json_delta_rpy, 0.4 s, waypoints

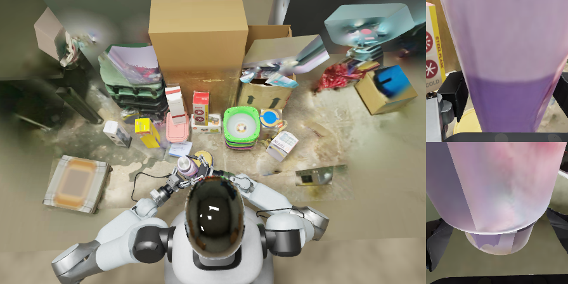R 314 147 515, 29 91 30, -95 31 -2, 87. L 331 112 400, 68 -72 -12, -72 -69 3, 70. Camera 10 -2 1609, 35 1 -94, -3 -100 -2

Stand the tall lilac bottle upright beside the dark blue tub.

{"right": {"position": {"x": -5.6, "y": -19.8, "z": -5.0}, "rotation": {"roll": -0.2, "pitch": -0.3, "yaw": -0.4}, "grip": 0.95}, "left": {"position": {"x": -2.0, "y": 0.1, "z": 0.0}, "rotation": {"roll": 0.0, "pitch": 0.2, "yaw": -0.3}, "grip": 0.31}}
